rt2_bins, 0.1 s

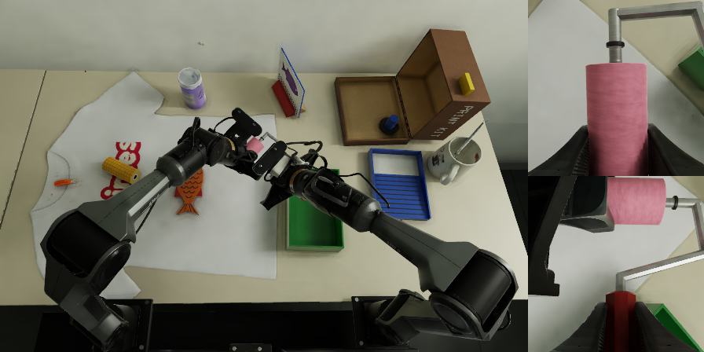R 313 -61 148, 48 29 -83, 70 -69 17, 20. L 371 19 128, 33 -32 -89, -70 -71 -1, 37. Camera 2 -1 874, 39 -3 -92, -2 -100 3

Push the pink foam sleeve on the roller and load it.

0 128 128 128 128 128 128 243 130 126 128 127 128 128 201
